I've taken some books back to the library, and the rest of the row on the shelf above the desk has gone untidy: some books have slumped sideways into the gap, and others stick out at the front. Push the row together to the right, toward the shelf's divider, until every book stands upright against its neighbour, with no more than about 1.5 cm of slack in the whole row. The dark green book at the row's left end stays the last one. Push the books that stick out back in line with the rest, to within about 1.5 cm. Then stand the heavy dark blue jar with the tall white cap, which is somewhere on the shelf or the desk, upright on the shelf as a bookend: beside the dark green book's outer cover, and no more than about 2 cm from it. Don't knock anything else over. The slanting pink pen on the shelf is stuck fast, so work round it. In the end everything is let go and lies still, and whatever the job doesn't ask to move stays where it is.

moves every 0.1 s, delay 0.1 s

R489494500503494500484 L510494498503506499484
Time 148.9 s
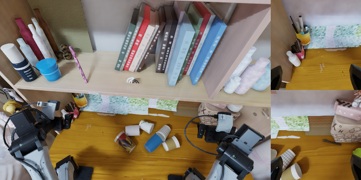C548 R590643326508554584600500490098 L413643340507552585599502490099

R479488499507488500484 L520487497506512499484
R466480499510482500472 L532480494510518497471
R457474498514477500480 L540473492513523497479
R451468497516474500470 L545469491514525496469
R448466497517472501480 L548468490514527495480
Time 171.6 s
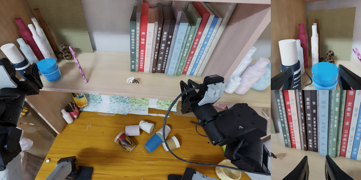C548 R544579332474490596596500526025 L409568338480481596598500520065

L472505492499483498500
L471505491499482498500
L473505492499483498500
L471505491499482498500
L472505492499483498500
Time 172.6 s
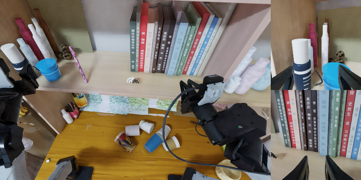C548 R544579332474490596596500526025 L404569337471481594596500529065

L483504494499489498500
L488504496499492499500
L492504497499495499500
L496504499499497499500
L499502498
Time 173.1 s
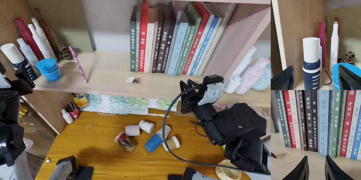C548 R544579332474490596596500526025 L400569336462482591592499538065

L501502499
L501502499
L502501499
L502500500
L502500501
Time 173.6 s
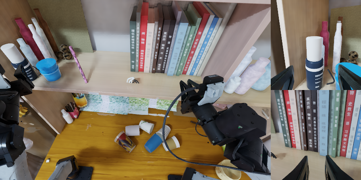C548 R544579332474490596596500526025 L399570336461482590592498540065

hold
hold
R501501512499504499500 L496499509
R502503524497507499500 L492498518501500501500
R502505536496510499500 L488497527502500501494
R500504540496510500500 L486497535502501501494
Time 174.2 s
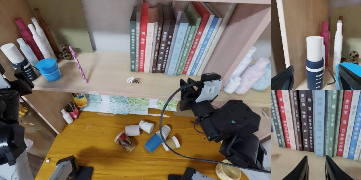C548 R545581339482494598598498518025 L398570338461482590592499540063

R501500533497508502500 L486495532503500501495
R504495531498509503500 L488492528504500501500
R505492533499510504500 L490489524505500502500
R508489523501508505500 L492487517506500502500
R507490519501507504500 L491488519505500502500
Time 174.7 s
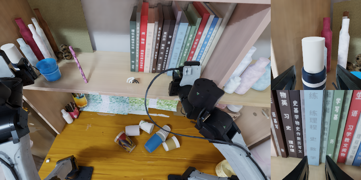C548 R544586356496503600600495504025 L394570349461483590592499540059

R506489516502506504500 L490489521504500501500
R507486515503506504500 L489489524503500501500
R507487515503506504500 L488489525503500501500
R507487515504505504500 L491486517504500501500
R507485514505505504500 L495484507506500502500
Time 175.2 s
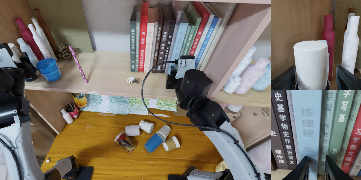C548 R545587363502506600600495498025 L389572360460485591592499540059

R506486511505504504500 L499483500506500502500
R506487508504504504500 L501482495506500502500
R506488504504503504500 L501483494506500502460
R506488504504503504500 L501484495506500502460
R506488504504503504500 L502487496505501502460
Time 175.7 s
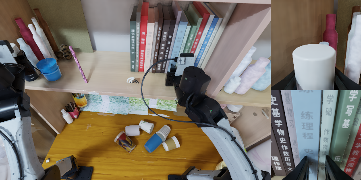C548 R545587365503505600600496497025 L388571362460484590592500540041

R506488504504503504500 L501488496505501501460
R506488504504503503500 L501488496505500501460
R506488504505503503500 L502482494505500501490
R506488504505503503500 L503475491504500501490
R506488504505503503500 L506473485504500501490
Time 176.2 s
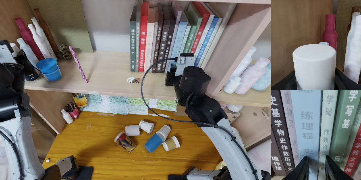C548 R545587365503506600600496497025 L388570362461485591592499540042

R506488504505503503500 L508475480504500502490
R506488504505503503500 L509482478503500501490
R506488504505503503500 L508488481
R506488504505503503500 L507490482
R506488504505503503500 L507491483503499501490
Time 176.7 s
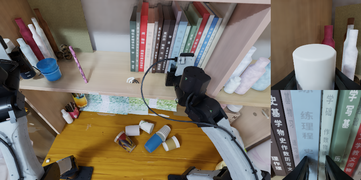C548 R545587365503506600600496497025 L390565358461484591592499539042

R506488504505503503500 L507490483503499501490
R506488504505503503500 L507488482504499502490
R506488504505503503500 L506488482504499502490
R506488504505503503500 L505488484504499502490
R506488504505503503500 L504489487504499502490
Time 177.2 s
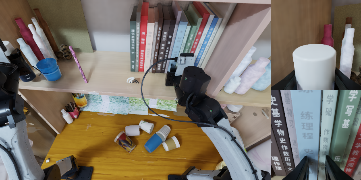C548 R545587365503506600600496497025 L392565354461484591592499539042

R506488504505503503500 L503489490504499502490
R506488504505503503500 L503489492504499502490
R506488504505503503500 L502490492504499502490
R506488504505503503500 L502490492504499502490
R506488504505503503500 L502490493504499501490
R506488504505503503500 L502491494503500501490
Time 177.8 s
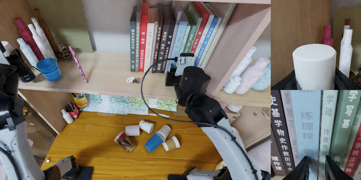C548 R545587365503506600600496497025 L392564353461483591592499539042

R506488504505503503500 L500492497
R506488504505503503500 L500495499
R506488504505503503500 L500498501
R506488504505503503500 L499500502
R506488504505503503500 L499501502
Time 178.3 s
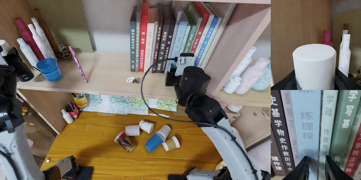C548 R545587365503506600600496497025 L393562351461480590592499540042

R506488504505503503500
R506488504505503503500
R506488504505503503500
R506488504505503503500
R506488504505503503500
R506488504505503503500
R506488504505503503500
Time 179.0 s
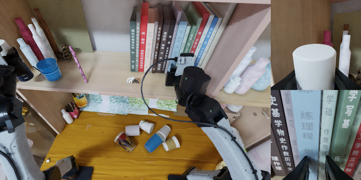C548 R545587365503506600600496497025 L393562351461480590592499540042

R505488494505501503500 L507501493500501500490
R504488483505499503500 L514500484500502500490
R503488474505496503500 L525501477500507500490
R503487466505495503500 L534502471499510500490
R503487466504494503500 L534504473498511499490
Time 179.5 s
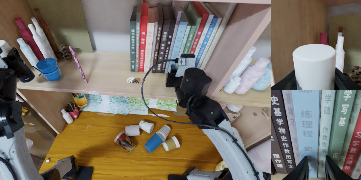C548 R545586361501504600600497499025 L398560346466477591594499535042

R501488462504491502500 L537507481496515499490
R498493459504489500500 L536507486496517499490
R496499466502489499500 L525513496494513499490
R496497463503488499500 L525514501493514500490
R496495461504486498500 L529512501494516500490
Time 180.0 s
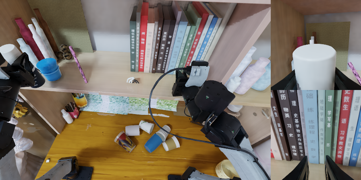C548 R546580347491496599600502509025 L413559339488475596599499512042

R493499467503487497500 L525510501495514500490
R495497466504487497500 L529508499496516500490
R494497465504487497500 L529507498497517501490
R493500474502490497500 L539506496497522501490
R497502485501495497500 L542506494497524501490
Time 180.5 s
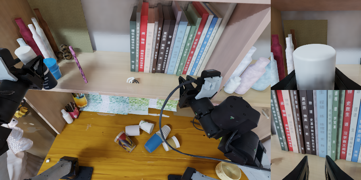C548 R543577333472490596596503528025 L426560339513477596599499486042

R502503495500500497500 L546506496497525501490
R500505499499500496500 L544506499497523501490
R499505499500499496500 L530506503498515501490
R498505499500499496500 L531506511498512501490
R499504498500499497500 L536505515498513501490
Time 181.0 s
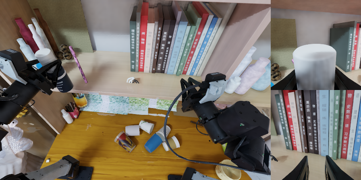C548 R544578333473490596596501527025 L441560337541478589591499458042

R500501498 L541504516498514501490
R501500497 L541505524498511501490
R501499498 L540505528499508501490
L539503530499507501490
L527501521500505500490
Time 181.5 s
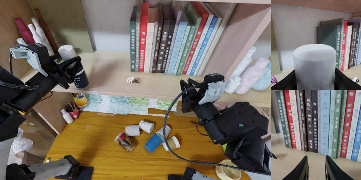C548 R545578332473490596596500528026 L456562345555480581583499444042

L525499521501504500490
L525496521501503499490
L527492522503503498490
L521491515503503498490
L519492519502501498490
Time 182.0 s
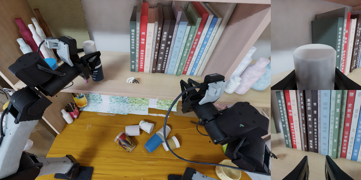C548 R544578332472490596596500528026 L468565358558484580581499441042

L519490520503501498490
L522487524503501498490
L516490517503501498490
L518494519
L518494520
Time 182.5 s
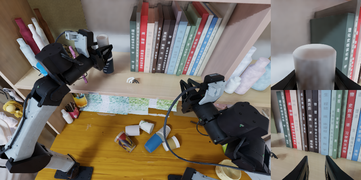C548 R544578332472490595596500528026 L476565369558485580581499441042

L518491519503500498490
L522493522502501498490
L525496523
L525496520502502499490
L525498517502502499490
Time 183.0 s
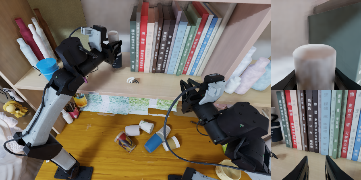C548 R544578332472490595596500528026 L486566381558484580581499441042

L519502511
L515502507
L509501500503501498490
L505502497502501498490
L504506496
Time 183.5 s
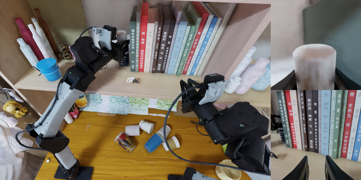C548 R544578332472490595596500528026 L492570387559484579580499440042

L500503491
L498503490
L499505490
L500507492
L501508493
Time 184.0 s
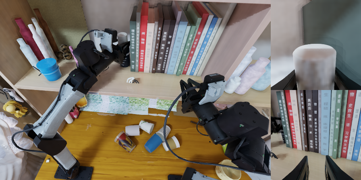C548 R544578332472490595596500528026 L491570386559480578580499440042

L501508494498501502514
L502508494497501502513
L502508495497501502512
L503513496495501504500
L505518499494501505500
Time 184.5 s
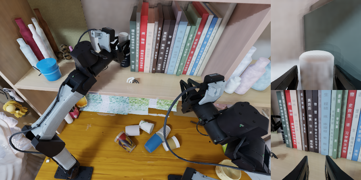C548 R544578332472490595596500528026 L490567384558475577580499440053

L506522502493500506500
L499522494493500506500
L490519485494500505500
L479512473496499503500
L472502465
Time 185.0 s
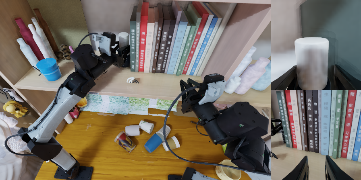C548 R544578332472490595596500528026 L489573381560483578579499439053

L475498469
L476497473
L480500479498499502500
L483506484496498504500
L485507487495498504500
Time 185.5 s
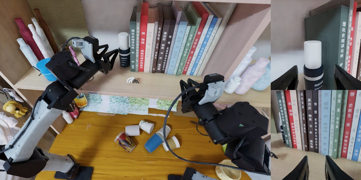C548 R544578332472490595596500528026 L478568366560478577579499438053

L491509494495498504500
L492509497495498504500
L493508498496498503500
L492506497497498503500
L491501494498498502500
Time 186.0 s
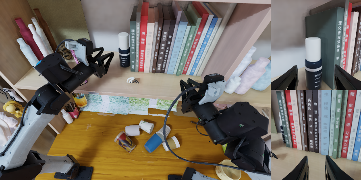C548 R544578332472490595596500528026 L475569362560482578579499439053

L491500494
L492501495
L492501496
L492499496
L493499498
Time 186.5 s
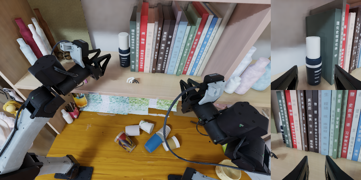C548 R544578332472490595596500528026 L473569359560482578579499439053

L495499500
L496499501
L497499501
L497498501
L496498501
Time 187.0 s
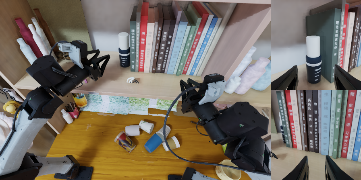C548 R544578332472490595596500528026 L472569359560483578579499439053

L497498501
L499501503
L500503503
L501503504
L501502503
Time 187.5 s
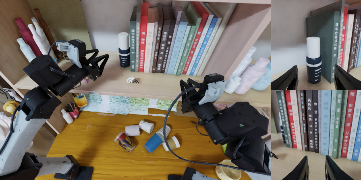C548 R544578332472490595596500528026 L472568358560483578579499439053

L500501502
L500500501
hold
hold
hold
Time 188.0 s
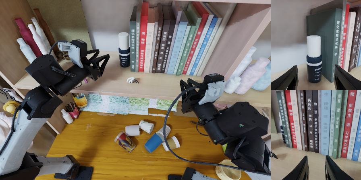C548 R544578332472490595596500528026 L472569359560484578579499439053

hold
hold
hold
hold
hold
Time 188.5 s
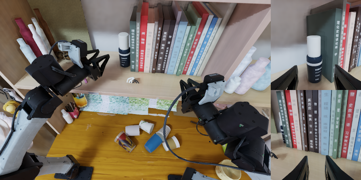C548 R544578332472490595596500528026 L472569359560484578579499439053

hold
hold
hold
hold
hold
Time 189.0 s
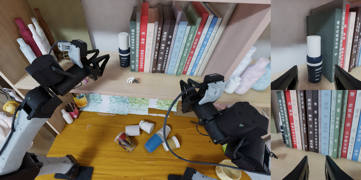C548 R544578332472490595596500528026 L472569359560484578579499439053

done
